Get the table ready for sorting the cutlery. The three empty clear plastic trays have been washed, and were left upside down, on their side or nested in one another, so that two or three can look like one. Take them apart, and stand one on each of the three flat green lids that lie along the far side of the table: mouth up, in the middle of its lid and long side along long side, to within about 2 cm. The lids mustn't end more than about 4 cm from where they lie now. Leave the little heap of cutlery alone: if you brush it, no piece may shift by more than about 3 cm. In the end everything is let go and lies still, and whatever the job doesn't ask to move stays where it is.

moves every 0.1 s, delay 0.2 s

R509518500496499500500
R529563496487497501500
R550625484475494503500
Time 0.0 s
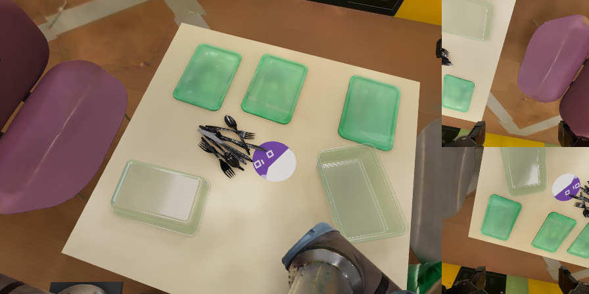C566 R585587325501587549400500501088 L404588323499587550400499499087

R547616484477494503500
R550658463469490506500
R534622467476492505500
R528646447470488508500
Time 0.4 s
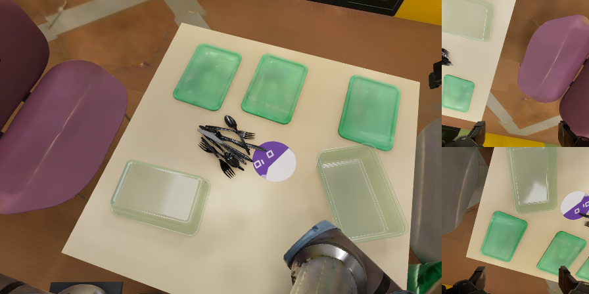C566 R595612323497594533400498497088 L404588323499587550400499499087

R517610456478491507500
R508618444476489510500
R501599447479490509500
R498573458484492508500
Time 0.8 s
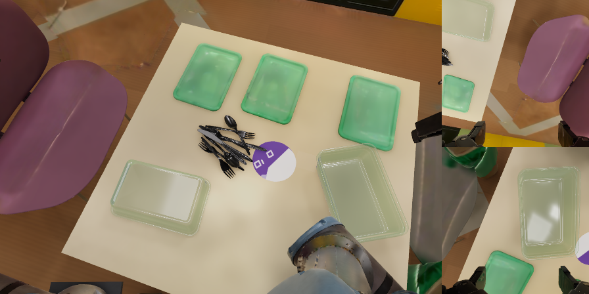C566 R602643312490599511401491489088 L404588323499587550400499499087

R497547471490494505500
R498526484494497503500
R499513492497498501500
R500506496
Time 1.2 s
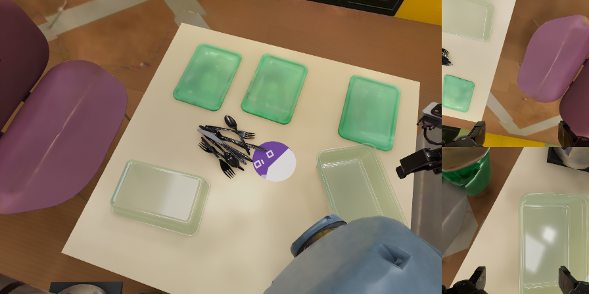C566 R601660303484599498403483485088 L404588323499587550400499499087

R500503498
hold
hold
hold
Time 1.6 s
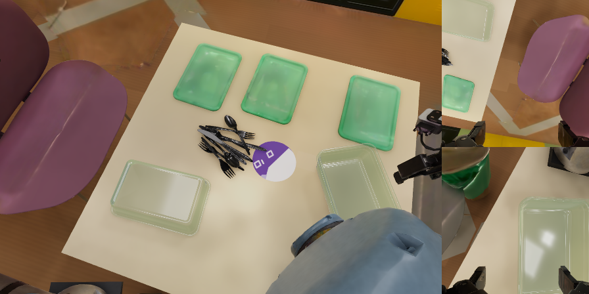C566 R601662302483599497403483484088 L404588323499587550400499499087

hold
hold
R499505502501500500481
R498510502501500500481
R496516503501500500481
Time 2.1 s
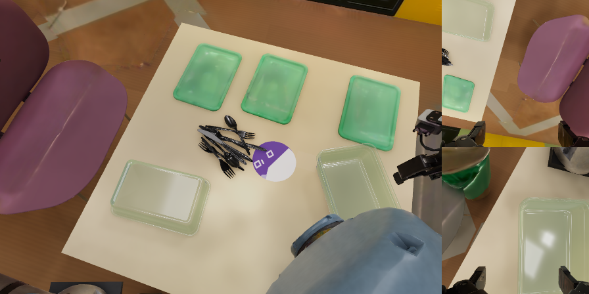C566 R601662302483599496403483484088 L404588323499587550400499499087

R496515502
R496518502500500501476
R496519502500500501481
R496521501500500501481
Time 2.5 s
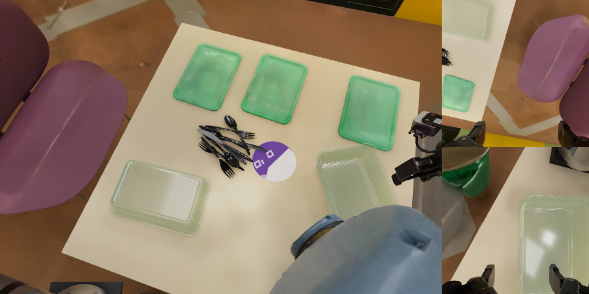C566 R600665302484599497403483484069 L404588323499587550400499499087

R496518501500500500481
R496518500500500500476
R496517500500501500481
R497517500500501500481
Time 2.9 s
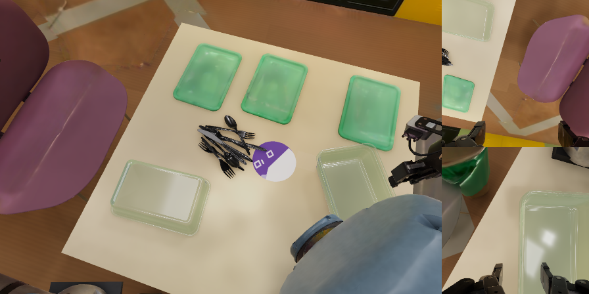C566 R600669303483599497403483484050 L404588323499587550400499499087

R497516500500501500481
R497514500500500500495
R497513500
R497512500
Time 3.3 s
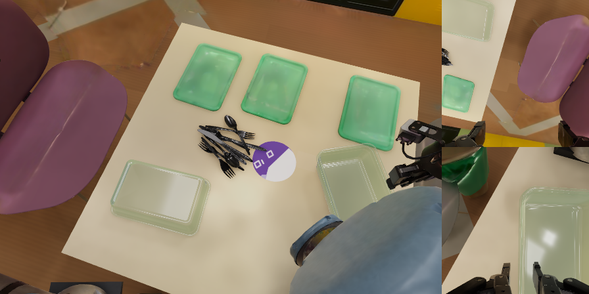C566 R599673303483599497403483484030 L404588323499587550400499499087

R498510500
R499508500
R499507499
R499505499500500500470
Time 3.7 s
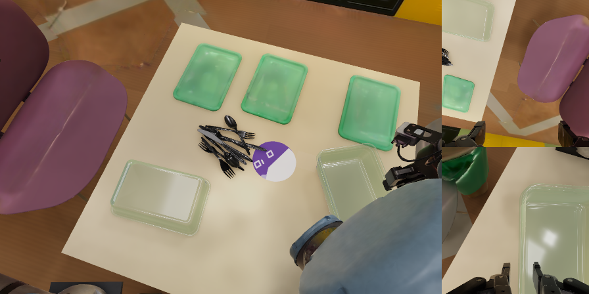C566 R598676303483599497403483484030 L404588323499587550400499499087

R499503499500500500470
R499502500500500500470
hold
R500501500500500500485
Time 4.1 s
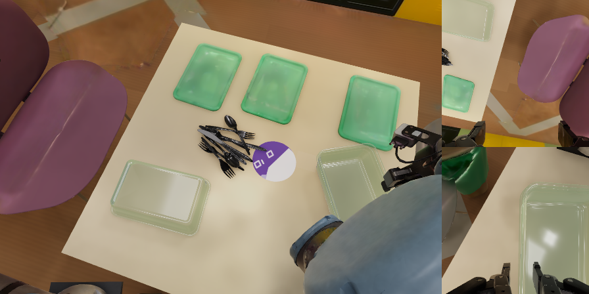C566 R598677302483599497403483484016 L404588323499587550400499499087

hold
hold
hold
R500499500
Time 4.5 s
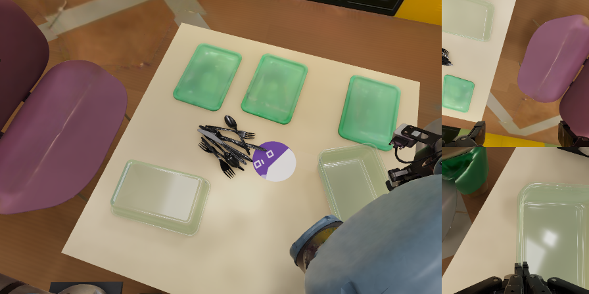C566 R598677303483599497403483483003 L404588323499587550400499499087

R500497500
R500495500
R500492500
R501490500
R501488501
R501487501
R501486501
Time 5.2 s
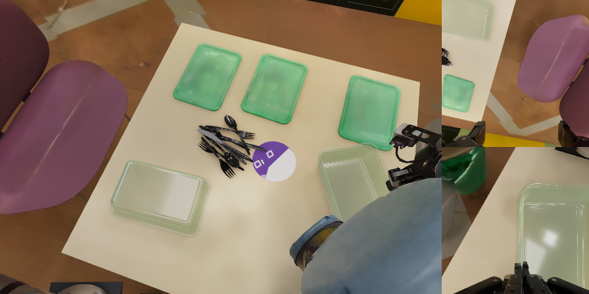C566 R598676302483598497403483484003 L404588323499587550400499499087

R501489501
R501492501
R501495501
R501497501
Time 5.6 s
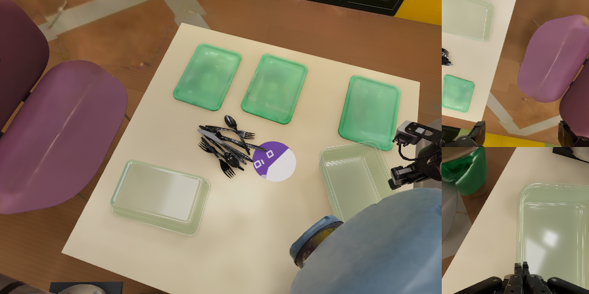C566 R598673302483598497403483484003 L404588323499587550400499499087

R501498501
R501498500
hold
hold
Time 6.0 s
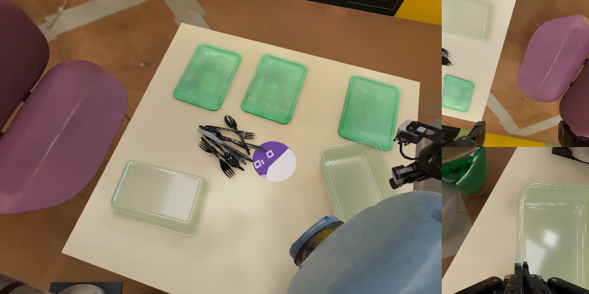C566 R598673302483599497403483484003 L404588323499587550400499499087

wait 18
R497499498500504497498
R495499496500508495498
R492495494501512492498
R491492492501515490498
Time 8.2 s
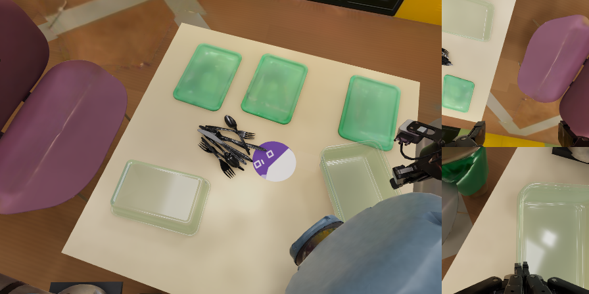C566 R598672302484599497402484485003 L404588323499587550400499499087

R489489491501517488498
R488487491500518487498
R486486490500519486498
R485485490500520486498
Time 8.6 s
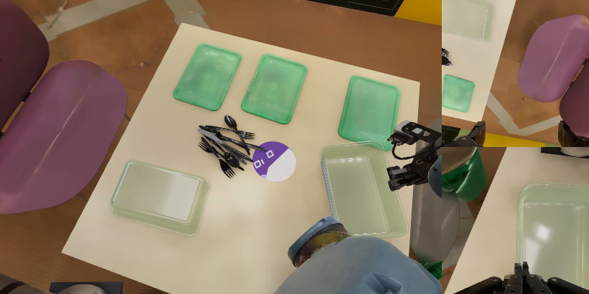C566 R596671300491600499400491496003 L404588323499587550400499499087

R488488493500515489498
R488488493499516489498
R487488493499516489498
R489490495499513490498
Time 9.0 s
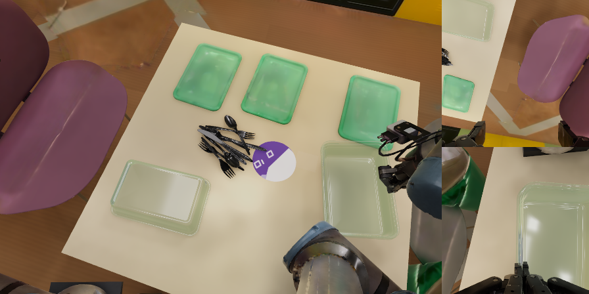C566 R592667298503600499401503512003 L404588323499587550400499499087

R487489494498515489498
R485489494497516489498
R487490495497514490498
R486489496497515489498
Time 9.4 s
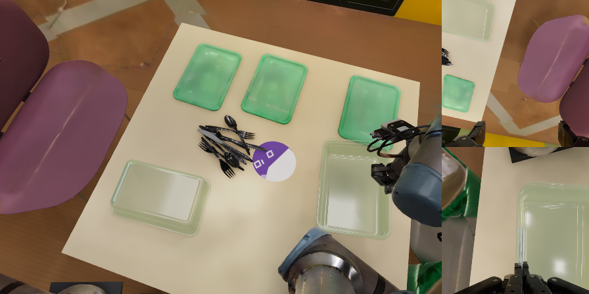C566 R589665296512599497404512524003 L404588323499587550400499499087

R485488496496516489498
R487490497497514490498
R485490498496516490498
R484489498495517489498
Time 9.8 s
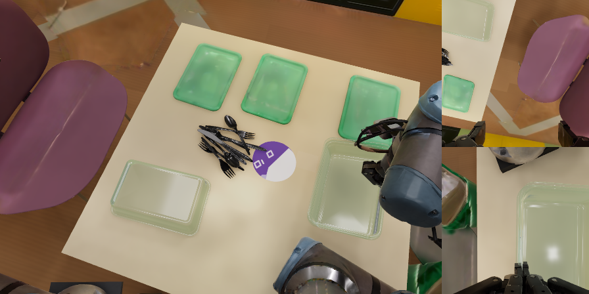C566 R586662295519598491409521536003 L404588323499587550400499499087

R486491499496515490498
R484490499495516489498
R483490499494517489498
R485491500494515490498
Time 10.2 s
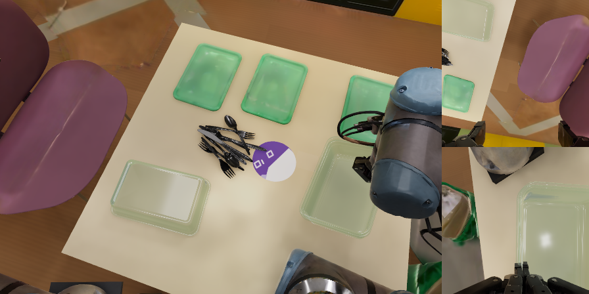C566 R582660295525596486416529545003 L404588323499587550400499499087

R483491500493517490498
R482490501492518489498
R484492501493516491498
R483491503492517490498
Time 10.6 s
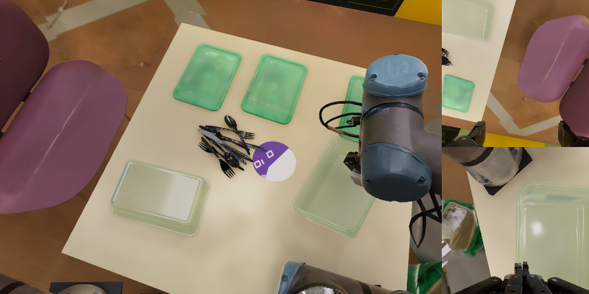C566 R578658295531592475427540555003 L404588323499587550400499499087

R482491503491518490498
R484493503492516491498
R483493504491518491498
R482493505490519491498
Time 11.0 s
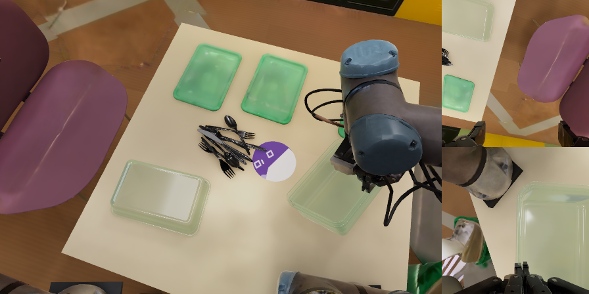C566 R574656295534587464439549562003 L404588323499587550400499499087

R485494505491516492498
R483494507490518492498
R482494508488520492498
R485495507490517493498
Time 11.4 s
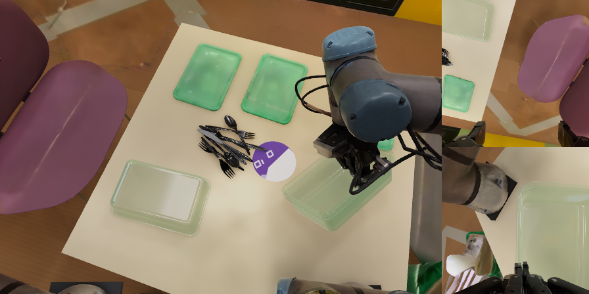C566 R570655296534581453452558566003 L404588323499587550400499499087

R484495508488519493498
R484495509487520493498
R483495510485523493498
R482496512484524493498
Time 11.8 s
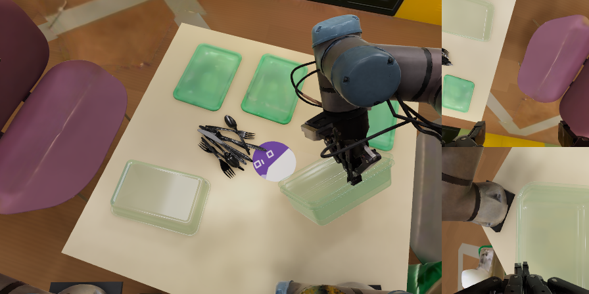C566 R566654298530574440466567566003 L404588323499587550400499499087

R483497513483525494498
R484498514482526495498
R488498511486520496498
R489499511486520497498 L500500500500500500460
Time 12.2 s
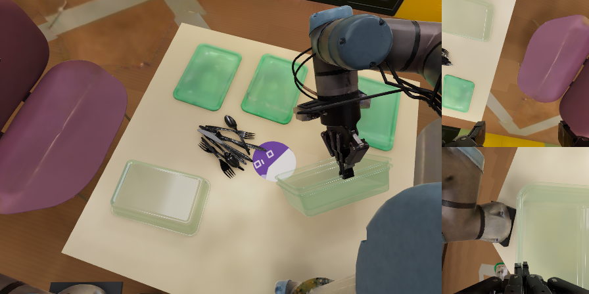C566 R562653300520564426483577562003 L404588323499587550400499499087

R491500511487519498498 L500500500500500500460
R492500509489516499498 L500500500500500500460
R493501509489516499498
R494502509489516499498 L500500500500500500460
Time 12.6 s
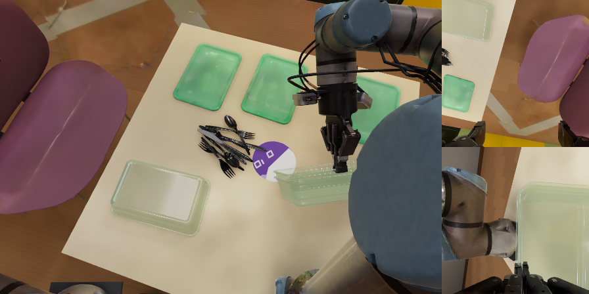C566 R559653303509554417494584554003 L404588323499587550400499499076

R495502509489515500498 L500500500500500500460
R495503509489515500498 L500500500500500500460
R496503508490514501498 L500500500500500500460
R496504508490514501498 L500500500500500500460
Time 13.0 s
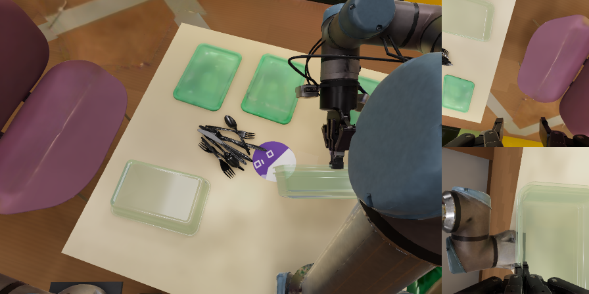C566 R558653305498547412501588547003 L404588323499587550400499499039

R497503506493510501498 L500500500500500500474
R498503506493510501498 L500500500500500500488
R498503505494509501498 L500500500500500500493
R498503505494509501498
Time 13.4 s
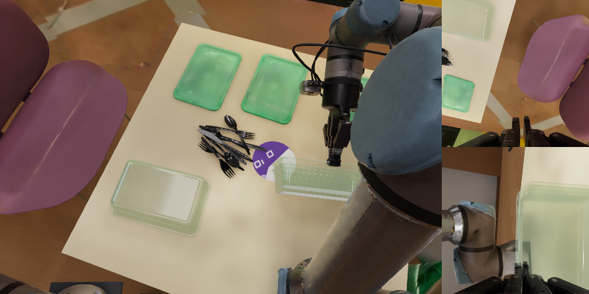C566 R557654307488540409505592540003 L404588323499587550400499499002

R498503505494509501498
R499503503495506500498
R499504502497504500498
R500504501498502500498
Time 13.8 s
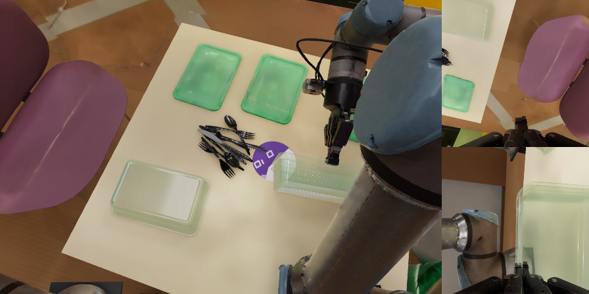C566 R556655308482535408507594535003 L404588323499587550400499499000

R500504501
R500504501
R500504501
R500504501
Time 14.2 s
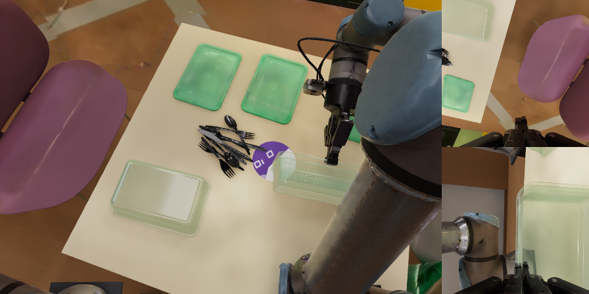C566 R556656308480534408508594533003 L404588323499587550400499499000

R500504500
R500504500
R500504500
R500504500
